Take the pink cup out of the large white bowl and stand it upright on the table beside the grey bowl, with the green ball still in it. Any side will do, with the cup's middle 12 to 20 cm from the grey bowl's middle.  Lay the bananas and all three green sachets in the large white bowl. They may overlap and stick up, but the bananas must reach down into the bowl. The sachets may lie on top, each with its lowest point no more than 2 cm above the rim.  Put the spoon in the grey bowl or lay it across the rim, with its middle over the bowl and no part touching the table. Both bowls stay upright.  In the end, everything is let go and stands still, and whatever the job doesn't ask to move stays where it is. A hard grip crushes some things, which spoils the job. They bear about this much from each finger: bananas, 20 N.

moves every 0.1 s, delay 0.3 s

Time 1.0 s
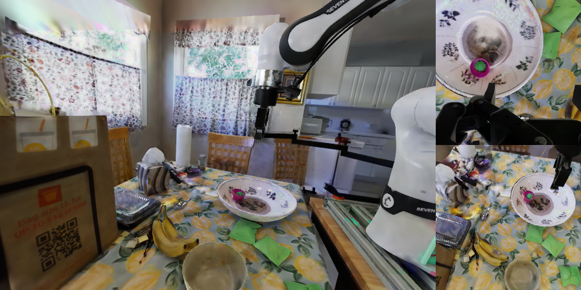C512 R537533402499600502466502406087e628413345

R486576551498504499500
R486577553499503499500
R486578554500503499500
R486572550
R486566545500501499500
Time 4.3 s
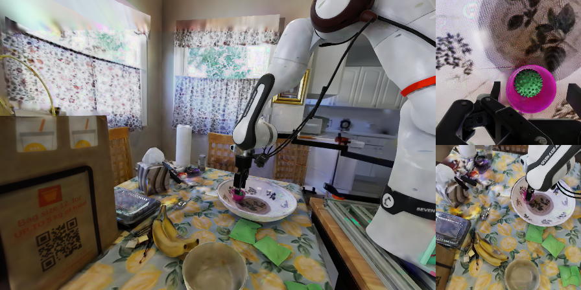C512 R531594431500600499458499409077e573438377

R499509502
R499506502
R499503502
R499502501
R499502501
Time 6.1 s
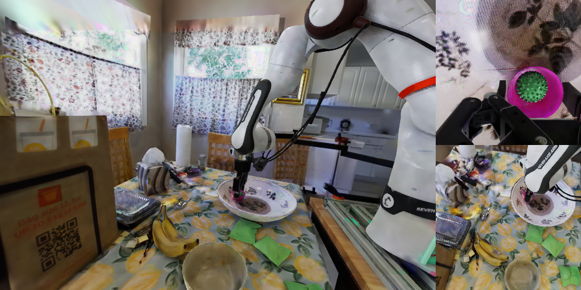C512 R531598432500600499458499409060e571440379

R500499499500500500460
R500499499
R500499499
R500500499
R500500499
R500489499
R500479499
R497462493
R496447485
R488444460
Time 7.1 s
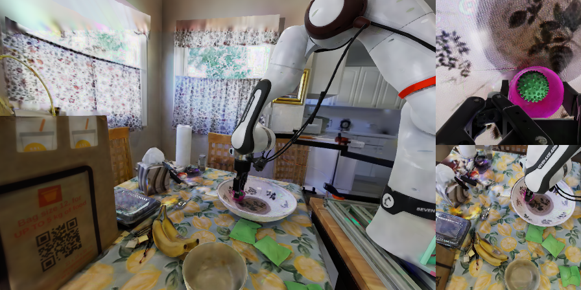C512 R530597432499600500458500409060e572439377

R482446439499501497490
R475459421499502497490
R473471412499502497490
R474482412499502496490
R475488415499502496490
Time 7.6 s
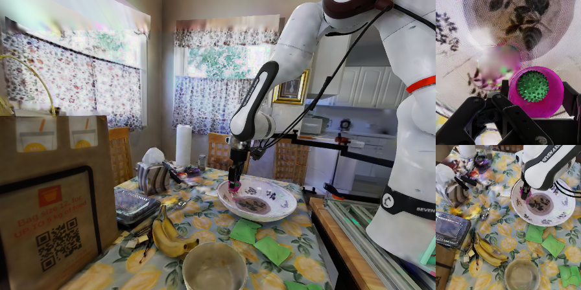C512 R520582421497600501459499409060e575431368

R475494419499503496490
R473498420500503496490
R476512429500503496490
R477524437500503496490
R485542460501503496490
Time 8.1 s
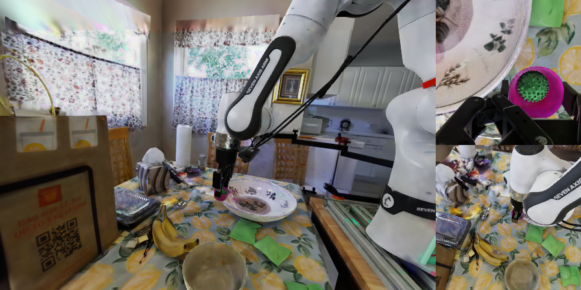C512 R505578388497600499460498409060e575428354

R490557480502503497490
R494556496502503498490
R496551503502503499490
R495538505501503499490
R494528504500503499490
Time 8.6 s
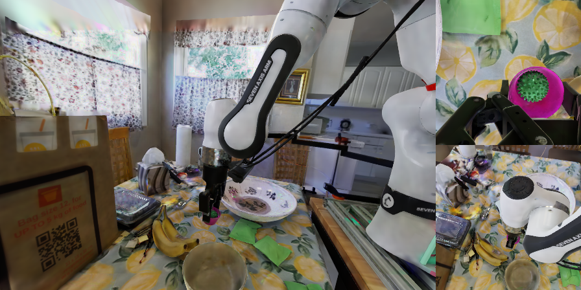C512 R500590370499600499460499408060e567433348

R494516503
R495509502
R496504501
R498503501
R499503501
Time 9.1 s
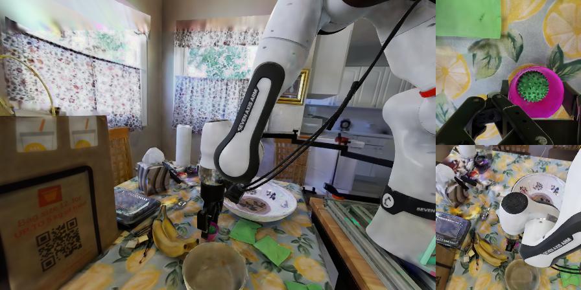C512 R500600371500600500459500409060e560440349

R499503501
R499503501
R499502500
hold
hold
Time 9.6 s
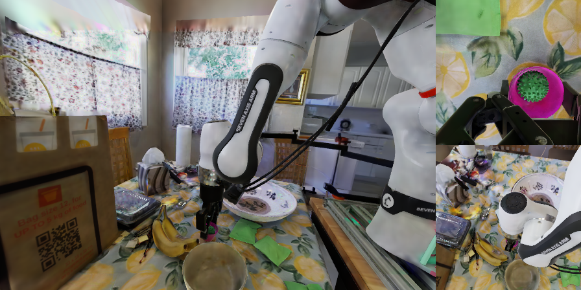C512 R499600371500600500459500409060e559441350

hold
hold
hold
R501499500500500500528
R501500500500500500528
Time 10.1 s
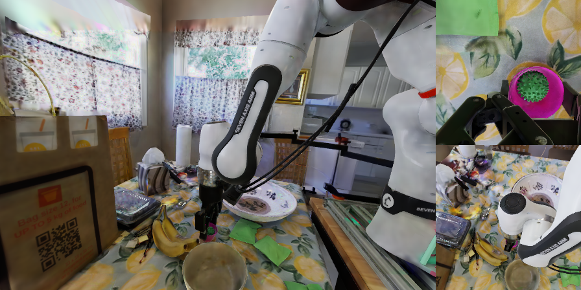C512 R499601371500600499457500410060e559442350

R501499500500500500528
R501499500500500500522
R501500500500500500513
R501499500500500500505
hold
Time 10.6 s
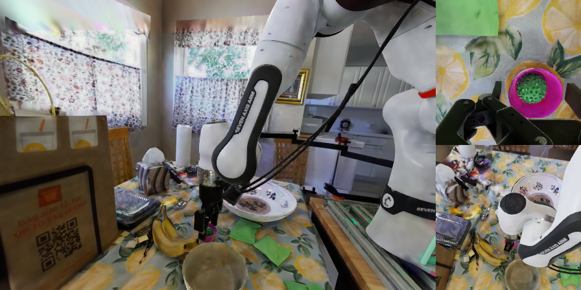C512 R499601371500600499457500410083e559442350

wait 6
R500489500
R499478500
R488464495
R479453491
R461448483500510498500
R444447477500521498500
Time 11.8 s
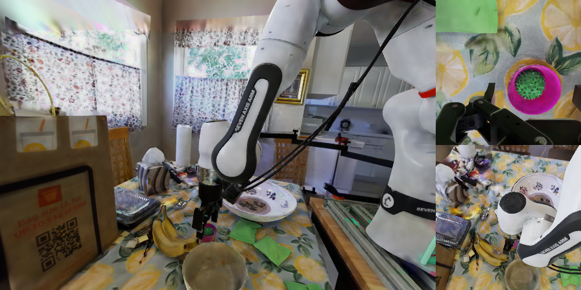C512 R497599371499600500457499410087e560441349

R440456475501524498500
R442467476501524498500
R459487484501518497500
R473504492501512497500
R485512499501507497500
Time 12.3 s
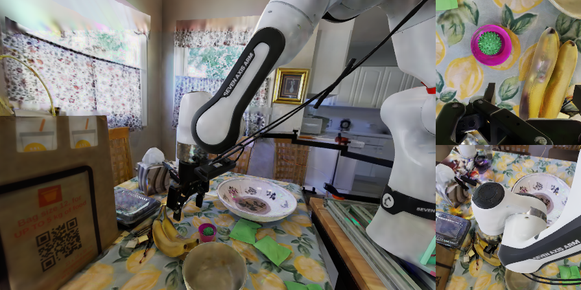C512 R479580363497600499439498421087e564436344

R492514501501503497500
R495510500500502497500
R496505498
R496502498
R497501497
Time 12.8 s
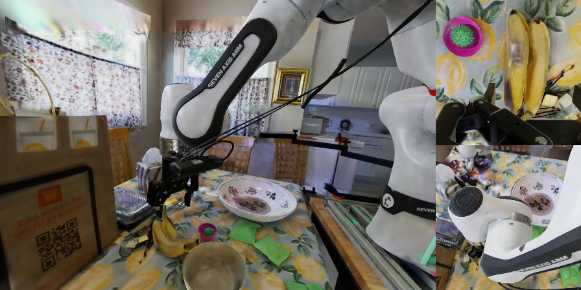C512 R473580362498600500431499428087e561438342

R497502497
R498502497
R499502498
hold
hold
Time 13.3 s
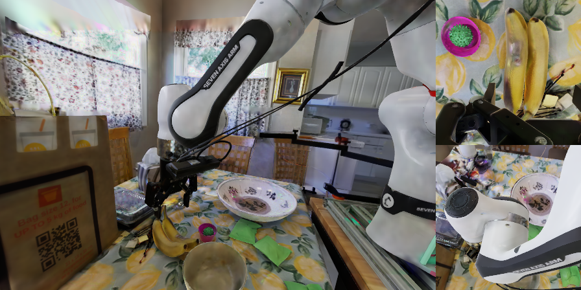C512 R472580361500600500430500428087e560440341

hold
hold
hold
hold
hold
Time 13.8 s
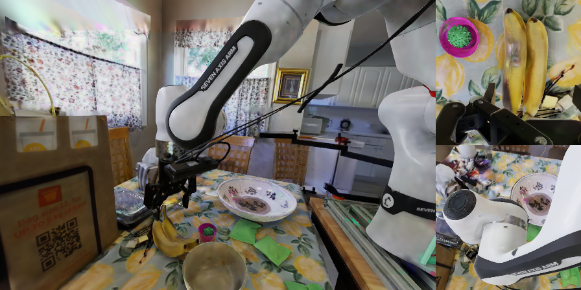C512 R472581361500600500430500428087e559441340

R501509500
R501519500
R501533500
R499544500
R495548500
R493539501500498503500
R491534502500498503500
R490528502500499503500
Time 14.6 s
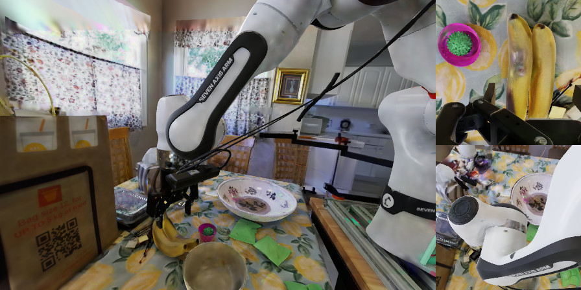C512 R474590361503600500430502429087e556444340

R490524501500499504500
R491522501499499504500
R492519500499499504500
R492516501499499504500
R492514501499499504500
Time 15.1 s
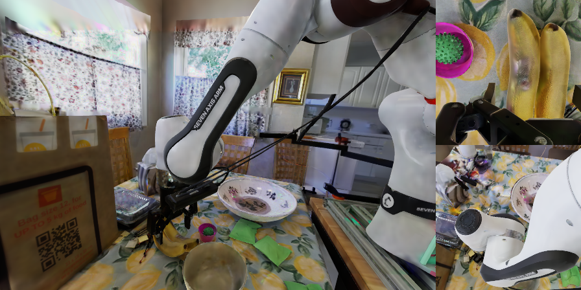C512 R474600361503600501430503429087e551451340

R492513500499499503500
R493513500500499503500
R493513500500499503500
R493510500500499504500
R493508500500499504500
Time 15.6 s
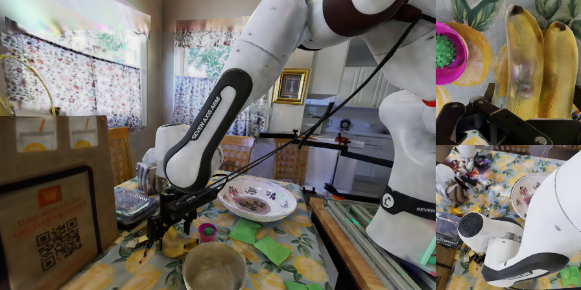C512 R474604361503600500430503429087e550455341

R494505500499499504500
R494504500499499503500
R494503500499499503500
R494503500499499503500
R495503500499499503500
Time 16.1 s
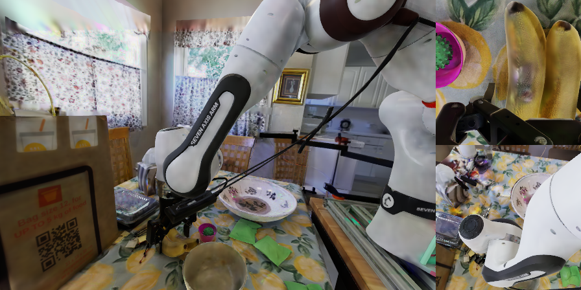C512 R474606361503600501430503428087e549456341

R497503500
R499502500
hold
hold
hold
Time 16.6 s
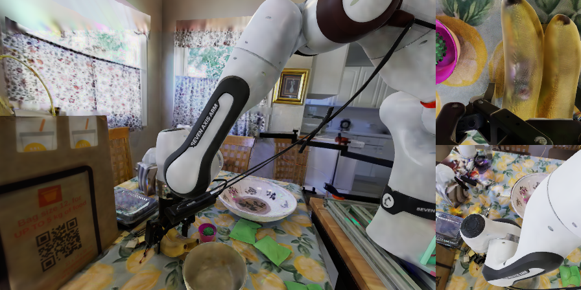C512 R472607361500600500431500428087e548457342

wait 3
R500499500501500500482
R500499500501500500482
R501499500501500500484
R501499500501500500494
hold
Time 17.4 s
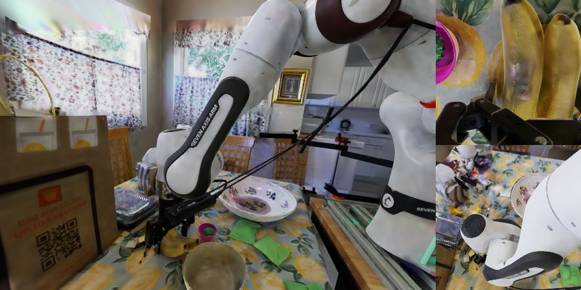C512 R472607361500600500431500428076e548457342

hold
hold
hold
hold
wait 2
R501491500
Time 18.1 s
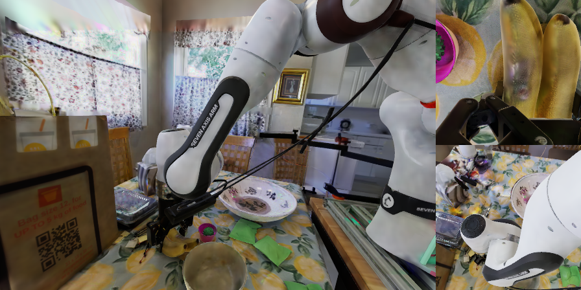C512 R472607361500600500431500428070e548457342

R502482501
R503466502
R505451503
R506448503
R510450502
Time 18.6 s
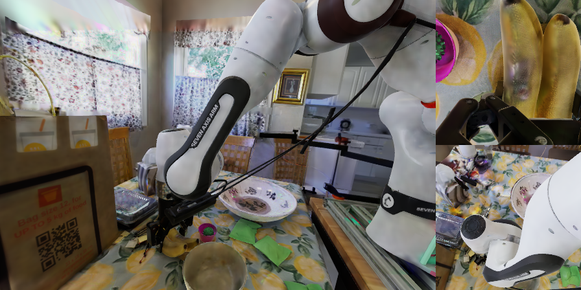C512 R472606361499600501431500427070e549455341

R511464501499501497500
R511476501499500497500
R510485501499500497500
R509489502500500497500
R507490502500500497500
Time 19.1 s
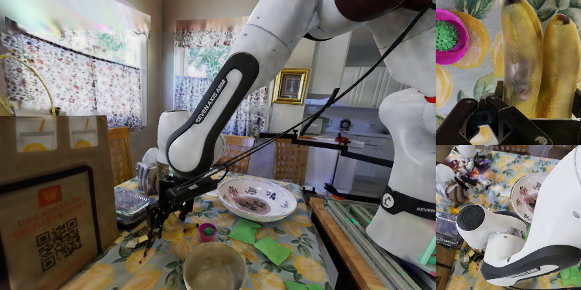C512 R471594362497600500431498428070e553448341

R505489502
R504489501
R503491501
R502494500
R502498500
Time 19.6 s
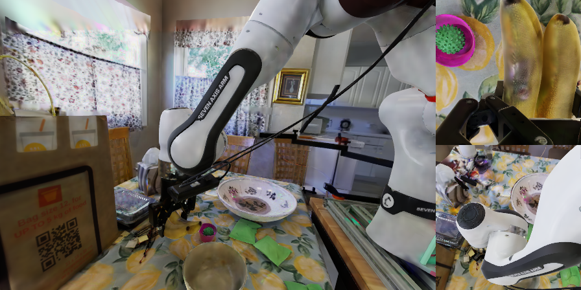C512 R473593362499600501431500427070e554447341

hold
R500503500
R499503500
R498502500
R498502500
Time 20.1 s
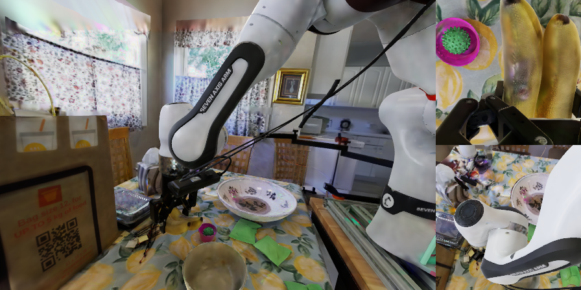C512 R474591362500600500431501428070e556445342

R498502500
R498502500
R498502500
R498502500
R506500508
R515499515
R532495529
R546490540
R559484550
R568478555499497502500
R573476556500497502500
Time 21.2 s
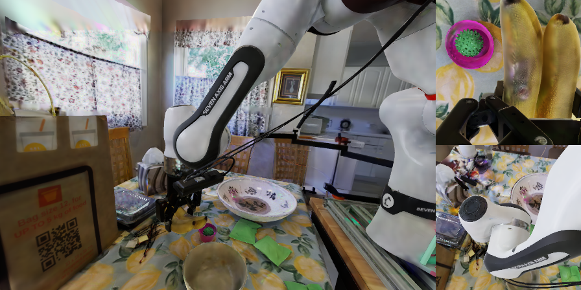C512 R480592369502600500429502430070e558443345

R575474555500497503500
R574475553500496503500
R574476552500496503500
R573476553500496503500
R572477553501497503500
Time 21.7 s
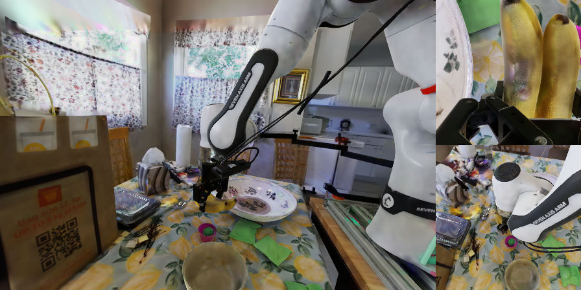C512 R505588391503600500429502430070e567434354

R571481554501497503500
R570486554501497503500
R562501548501496503500
R554514543501496503500
R535533529501497503500
